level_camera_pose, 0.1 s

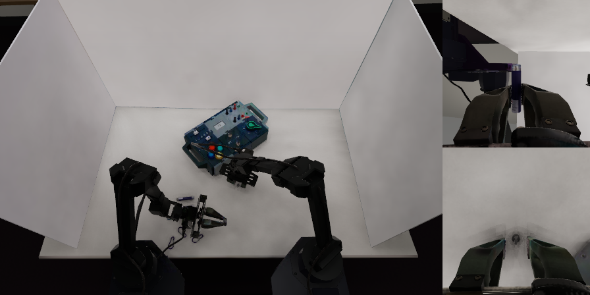R 49 1057 453, 0 100 0, -91 0 41, 25. L -15 971 272, 95 26 -15, 15 1 99, 12. Camera 1078, -2 86 51, 100 2 0
R512764363500600500409500541025 L496743318595526485515501599012

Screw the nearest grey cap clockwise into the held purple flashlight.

R512764363500600500409500541022 L496743318595526485515502599000
